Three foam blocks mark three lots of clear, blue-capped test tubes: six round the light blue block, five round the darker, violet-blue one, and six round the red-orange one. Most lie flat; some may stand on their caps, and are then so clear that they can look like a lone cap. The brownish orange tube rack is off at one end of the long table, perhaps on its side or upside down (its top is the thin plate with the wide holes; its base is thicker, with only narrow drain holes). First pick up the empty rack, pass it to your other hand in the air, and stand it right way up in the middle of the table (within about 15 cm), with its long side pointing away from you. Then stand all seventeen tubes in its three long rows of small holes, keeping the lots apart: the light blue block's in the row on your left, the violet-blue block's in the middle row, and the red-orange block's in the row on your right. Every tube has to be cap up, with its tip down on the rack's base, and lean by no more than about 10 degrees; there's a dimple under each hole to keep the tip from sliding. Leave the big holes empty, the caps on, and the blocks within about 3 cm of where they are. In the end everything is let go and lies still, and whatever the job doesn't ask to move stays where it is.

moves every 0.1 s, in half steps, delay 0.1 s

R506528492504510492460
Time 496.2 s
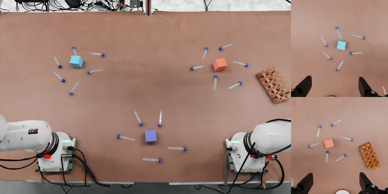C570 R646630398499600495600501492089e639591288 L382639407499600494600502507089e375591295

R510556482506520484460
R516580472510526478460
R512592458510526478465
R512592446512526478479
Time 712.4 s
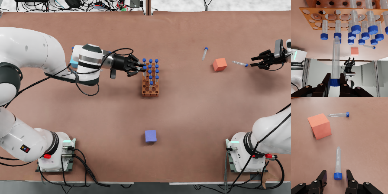C570 R672748401433571523533501595042e658614326 L500709369592540499501501600020e394596302

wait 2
R494514504 L496530498
R488530508 L494558498500500498490
R486532508 L494562500
R482542512 L498564504
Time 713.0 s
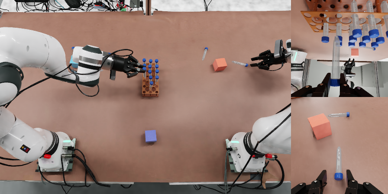C570 R671749400433571522533501594042e658614326 L499712368592540499501501600020e395597303

R482550516 L500556508
R484552518 L502538514
R486554520 L504526516
R490546520 L506514518
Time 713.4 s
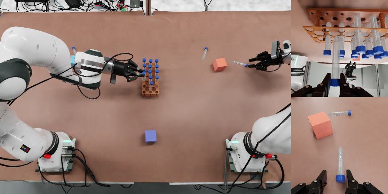C570 R669752400433571521532502595042e658614327 L498721366591540498501501600020e397600308

R494536520 L506506518
R498528522506502498500e510518514 L506502516
R500524522506502498500e512516512 L506502516
R500522522506502500500 L504502516
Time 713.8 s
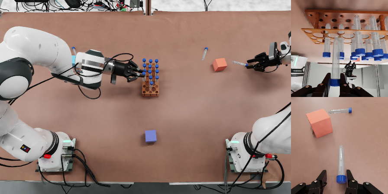C570 R668754400433572521533503594042e658616328 L498722367592540498501501600020e398601309

R502520518 L504506514
R504522514 L502510510
R506522512 L502514504
R504520510 L502514502
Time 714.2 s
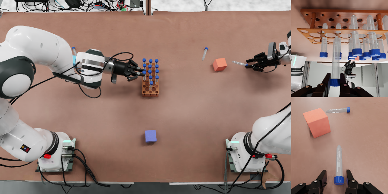C570 R667756401434571523534502594042e659616329 L499722368592539499501501600020e398601310

R504516512 L502514500
R502512512 L502514500
R502508512 L500516500
R502506510 L500520500
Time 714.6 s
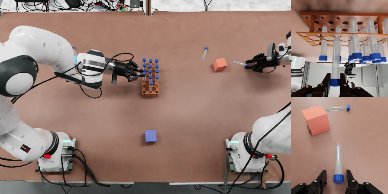C570 R667758401433571523534502594042e659618329 L499725368592539499501501600020e399603312

R504506510 L500522500
R504504510 L502530500
R502504508e514504498 L502534502
R502504506e514502496 L502530502
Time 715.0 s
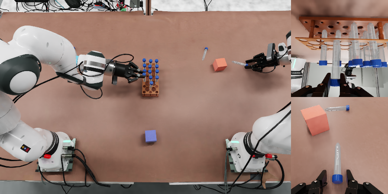C570 R668758402433571523534501594042e660618330 L499728368592539499501501600020e400604314

L502528502
R502502496 L502524502
R502500494 L502520500
R500500494 L500520500
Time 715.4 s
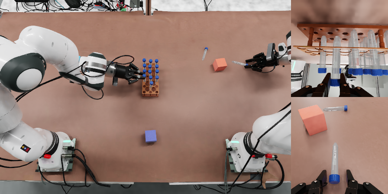C570 R668758403433570525535500594042e661619330 L499732368592539499501501600020e402607317

R498500494 L500518500
R498498496 L500518500
R498498496 L500514500
L502508500
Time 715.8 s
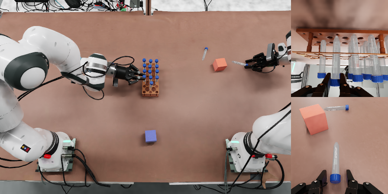C570 R668759403433571524533500594042e661619330 L499735368592539499501501600020e403608318

L502504500
R500498500500502500460 L502500500500500500514
R500498500500502500460 L500498498500500500508
R500498500500502500461 L500498498500500500508
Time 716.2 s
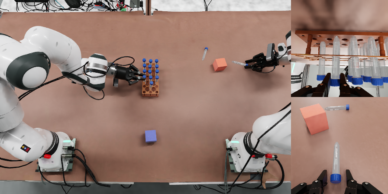C570 R668759402433571523533500594032e661619330 L499736369592539499501501600023e403609319

R500496500500502500476
R498496500500502500480
R498496500500502500480
R498496498500502500480
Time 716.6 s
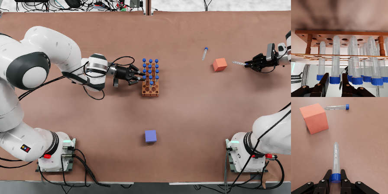C570 R668759402434571523533500594021e661619330 L499736369592539499501501600028e403609319

R498496498
R498496498
R498496498
R498496498
R498496498
R498496498
R498496498
R498496500
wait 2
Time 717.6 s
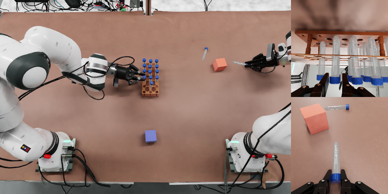C570 R668758402434571524534500594021e661618329 L499736369592539499501501600028e403609319

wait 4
R500484500 L500474498
R500466500 L500448498
R484442492494490494490 L488446498508504504513
R468424480488480490490 L474454498516510506513
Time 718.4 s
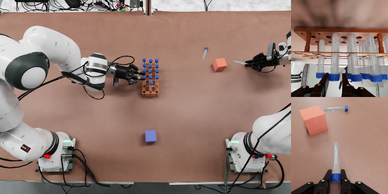C570 R668756403434571524534500594021e661617328 L499734369592538499501499600028e403608318

R468438476488480490490 L474474494514510508513
R458432472486476486490 L462490496520514512500
R458432462484472484490 L456498500526516514500
R464436458484472482490 L454502504528518516500
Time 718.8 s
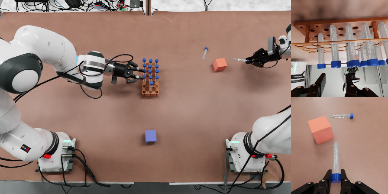C570 R663747402436575516527502596020e656611323 L497729369592539499505491600041e400604314

R462428460484468478490 L448500506530520516500
R462422458484466476490 L444498506534522516500
R470430462484470478490 L450496506530518516500
R470426464486468476490 L446496508532520516500
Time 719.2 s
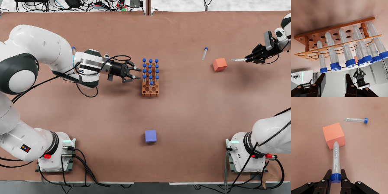C570 R657736399443582502513506599020e650604317 L492729370590543497514477596041e399603313

R474424464486466472490 L442496506534524516500
R484442468488472478490 L450496506528520514500
R480436474490470474490 L444498510532522514500
R480432474490464470490 L440500510536524516500
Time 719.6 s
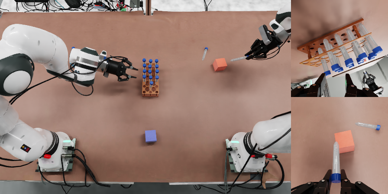C570 R651726396453588491499510599020e645599310 L486728371588548496524463590041e396601311

R478424480492460466490 L432502512540528518500
R470416488494458462490 L428500512542530518500
R468414500498458462490 L426500514544530518500
R468416506500458462490 L426500514544530518500
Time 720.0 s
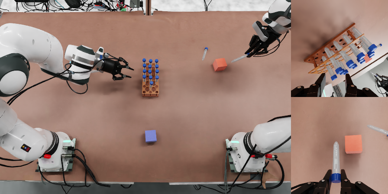C570 R646716393471594482482514597020e641596303 L479729372584554495537449577041e394600309

R468422514502456462490 L426502514544532518500
R468428520504456462490 L426502514544534518500
R462432526508456462490 L426502516544534518500
R458436530510458464490 L426504516542534518500
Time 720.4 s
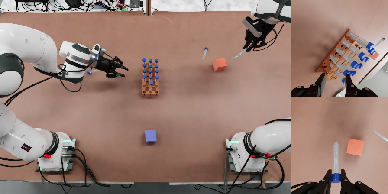C570 R639705395492598481464515592020e637593297 L470730373580560494552437558041e392598307

R450438532512458466490 L426504516542534518500
R446442534516458466490 L426504516542534518500
R440446536518458468490 L426504518540534518500
R436452540520458470490 L426504518540534518500
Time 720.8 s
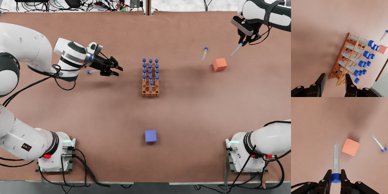C570 R629696399510599489447515583020e635592293 L461731375575566494563431534041e390597306

R454464532516468478490 L442502514530526514500
R452470530516470482490 L444502514528526514500
R448472530518468482490 L442504514530528514500
R458478526516472484490 L446502516526524514500
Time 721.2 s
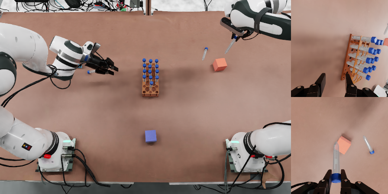C570 R618691403520598501434513574020e633591290 L454733376571570494570430514041e388596305

R444480520518470484490 L444502518528524514500
R436482516520468484490 L442502518528526514500
R442484514518470486490 L446502516526524514500
R434486508518470486490 L444502516526526514500
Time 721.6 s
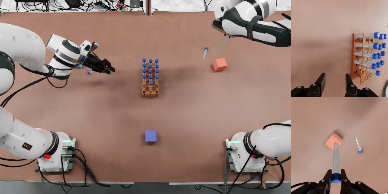C570 R608688406524596513424510564020e631591288 L449734378568573495573432496041e387596305

R430486508520468488490 L442504516528528514500
R432488508520470488490 L444502518526526514500
R426492502520470490490 L444504518526526514500
R424494498518468490490 L444504518526526514500
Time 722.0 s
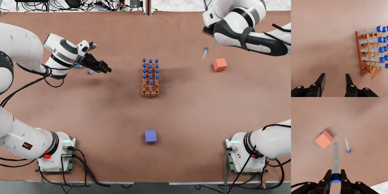C570 R595687406525593526415508553020e630591286 L443736379564576495574436479041e386596305

R424494496518468492490 L444502518526526514500
R422496492518468494490 L444502518526526514500
R420498488520468494490 L444502518526528514500
R420500486520468494490 L444502518526528514500
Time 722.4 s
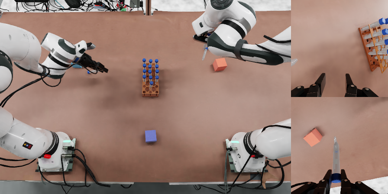C570 R582687405521590537408505539020e629590284 L437737380561579496573442463041e386596306

R446498490514478494490 L454500516520520512500
R446500486512478496490 L454500516520520512500
R442500486514476496490 L452500516520522512500
R428502480516472498490 L448502518522526514500
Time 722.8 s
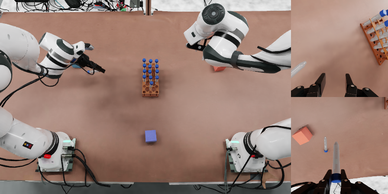C570 R570688402515588546404503526020e628590282 L433739381558581497570449450041e385596306

R446502482514478496490 L456500516518520512500
R444506476512478498490 L454500518518520512500
R442506476514476498490 L454502518520522514500
R432508470516472498490 L448504520522526514500
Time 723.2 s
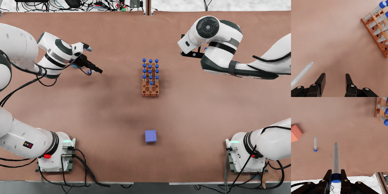C570 R560690398508585552401501514020e627590281 L428740382555583498565455439041e384596306

R450506478512478498490 L456502518518520512500
R448508472512478498490 L454504518518522512500
R444508470512476500490 L452506518520524514500
R434512462514474500490 L448508520522528516500
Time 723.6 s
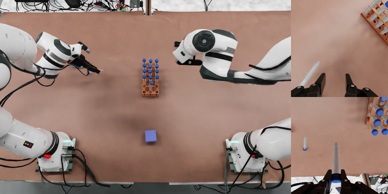C570 R550692392501582557400500502020e627590281 L424741383553585499559463429041e384596306

R450508470510480500490 L456506518516520514500
R448512466510480500490 L456506520516522512500
R444514466510476500490 L454508520518524514500
R436518458512474502490 L448510522520528514500
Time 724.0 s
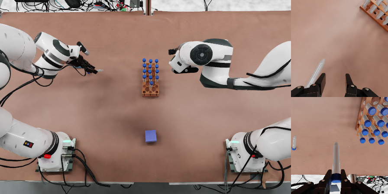C570 R541695385493580560400498490020e626590280 L420742384550587500552470420041e383596306

R452516470508480500490 L456510520516520514500
R450522466508480500490 L456512520516522514500
R444524462508476500490 L454514522516524514500
R434530454508474502490 L450516524518528516500
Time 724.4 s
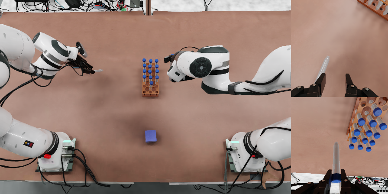C570 R534697378485577562402498479020e625590279 L416743385547588502544479413041e383596306

R448528466506480502490 L456514522514522514500
R446532464504480502490 L454516524514522514500
R446534464504478502490 L456518524516524514500
R444536462504476502490 L454520524516524516500
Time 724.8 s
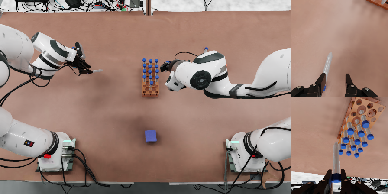C570 R527700370477575562405497468020e624590279 L412744386545589503535486407041e382596307

R448534466504478502490 L456520522514522514500
R460526482504486500490 L464516520510516512500
R464522488504488500490 L468516520508514512500
R466518490504490500490 L470514522508512512500
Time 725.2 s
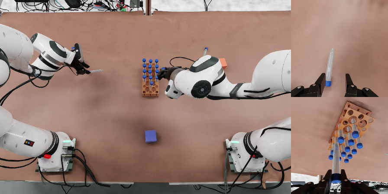C570 R522705363470574561409497460020e623591281 L409745386542590505526493404041e382596307

R466516492502490502490 L470514522508512512500
R468516492502490502490 L472512522506510512500
R470516496502490502490 L472512520506510510500
R472514498502492500490 L472512520506510510500
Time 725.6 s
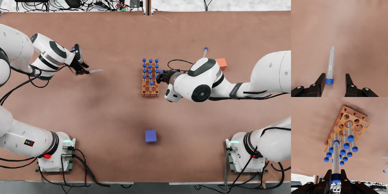C570 R520706359468573560410497456020e622591281 L408746387541591505522496403041e382596308

R470514498502492500490 L472512520506510510500
R470514498502492500490 L472512520506508510500
R472512500502494502490 L474512520506508510500
R474510506 L478510520504506510500
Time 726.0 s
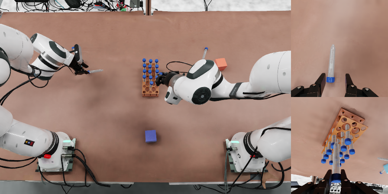C570 R519708357466573559412497453020e622591282 L406747387540591506519497402041e382597308

R476508510 L480510518504504508500
R478506512 L480510518504504508500
R478504514 L480508518504504508500
R478504514 L484508516502502506500
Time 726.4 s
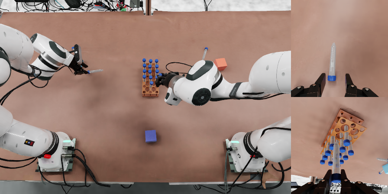C570 R519708356465573559412496453020e621591282 L405747387539592506518499402041e382597309

R478504514 L492506514
R482502514 L500502512
R488502512 L504502510
R496502510 L504500506
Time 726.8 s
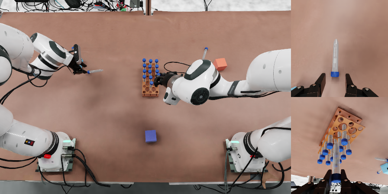C570 R516709357464573559413496451020e620592284 L403748389537593506517500401041e382597310

R502498506 L504500502
R504496502
R506494498
R506494498
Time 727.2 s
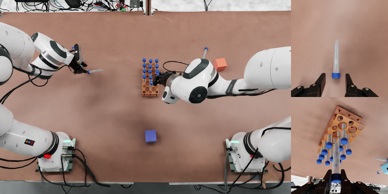C570 R515709358464573559413496452020e619592286 L404748390537593506516500401041e382598310

R506494498
R506494498
R506494498
R506494498
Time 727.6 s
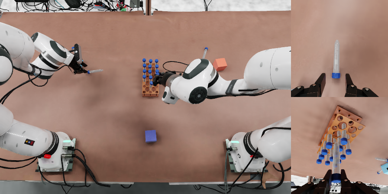C570 R515709358464573559413496452020e619592286 L404748390537593506517500401041e382598310

R506494498
R508524498502500500490 L504514500
R512554498504500498490 L508532502
R512558496 L508534502
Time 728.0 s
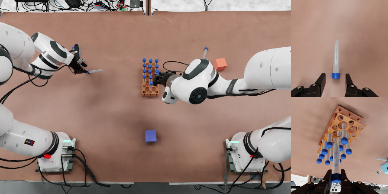C570 R516710359464572560413497451020e619592286 L404749389537593506517500401041e382598311

R504568494 L510542504
R496568494 L510544508
R492558496 L510540512
R490548496 L508538512
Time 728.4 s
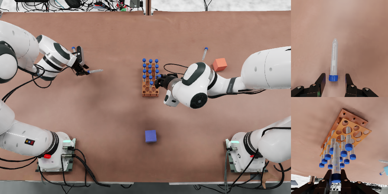C570 R518716358465570562412498452020e617593288 L405754389536593505518499402041e384600314

R486536498 L504526512
R484526498 L502516510
R482522498 L502508510
R482520498 L502504508
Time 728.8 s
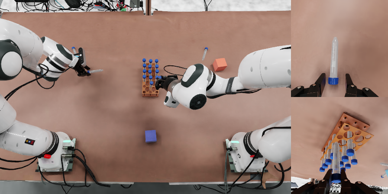C570 R519719358465571561412499452020e616594290 L406757389536593505518498402041e385602317

R482520498 L502502506
R484522500 L502504504
R484526500 L500508502
R484528500 L500510502
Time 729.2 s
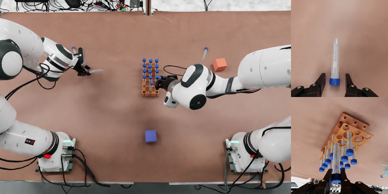C570 R518719358465571561412498452020e616594290 L406757390537593506518500402041e385602318

R488530498 L500510502
R490526498 L500508502
R492524498 L500506502
R492520498 L500506500
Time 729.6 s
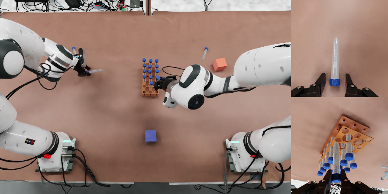C570 R518723358465572560412498452020e614595293 L406759390537593506517500402041e385603319

R492522498
R492526496
R494534496
R494538496
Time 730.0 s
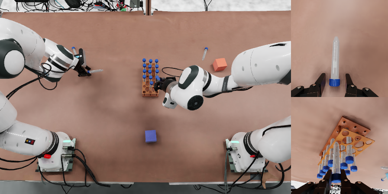C570 R518726358465571561412498452020e613596295 L406759390537593506517500402041e385604319

R494538496
R494534496
R494530496
R496528496
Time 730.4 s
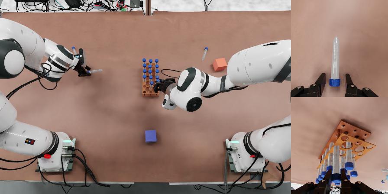C570 R517730358465571561412498452020e611598298 L406759390537593506517500402041e385604319

R496526496
R496526496
R496520496
R496514496
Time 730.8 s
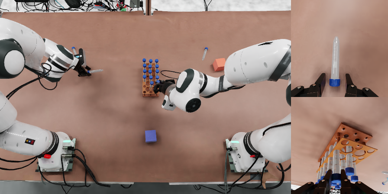C570 R517733358465571561412498452020e609599300 L406759390537593507517500402041e385604319

R496508496498500500514 L500500500500500500460
R496506496498500500509 L500500500500500500460
R496504498498500500509 L500500500500500500460
L500500500500500500474
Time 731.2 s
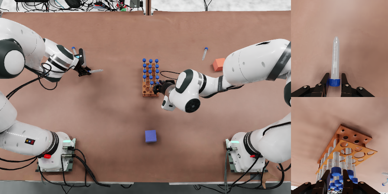C570 R517734358465572560413498452029e609600300 L406759390537593507517500402023e385604319

L500500500500500500479
L500500500500500500479
L500500500500500500479
R504500502
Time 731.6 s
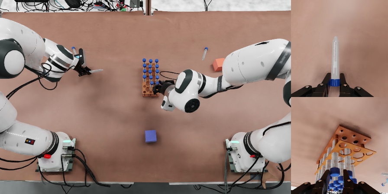C570 R516734358465572560413498451029e609600301 L406759390537593507517500402020e385604319

hold
hold
hold
hold
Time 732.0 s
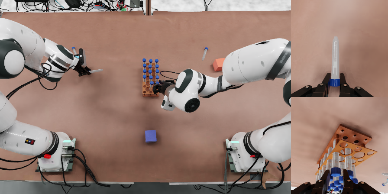C570 R517734358465572560412497452029e609600301 L406759390537593507517500402020e385604319

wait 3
R502474498 L500482500
R502448498 L500464500
R502438524502504500513 L524454490496512502490
R504430552508508498513 L548446478494522504490
